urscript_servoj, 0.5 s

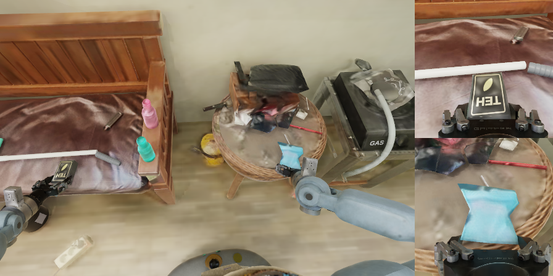R joints -51 12 -16 123 104 -1 59, 407 -390 33, 57 -24 -79, -38 -92 1, 90. L joints 149 18 -73 -70 -94 -8 19, 574 527 31, 74 -22 -64, -28 -96 0, 66. Camera 120 27 939, 48 -11 -87, -23 -97 0
servoj([-0.8825, 0.2064, -0.2736, 2.1449, 1.8070, -0.0202, 1.0338]) # right
rq_move(33) # right
servoj([2.5962, 0.3204, -1.2757, -1.2132, -1.6407, -0.1421, 0.3234]) # left
rq_move(94) # left

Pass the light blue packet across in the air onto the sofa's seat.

servoj([-0.8971, 0.2147, -0.2548, 2.1394, 1.8035, -0.0286, 1.0336]) # right
rq_move(167) # right
servoj([2.5946, 0.3190, -1.2753, -1.2211, -1.6436, -0.1406, 0.3116]) # left
rq_move(22) # left
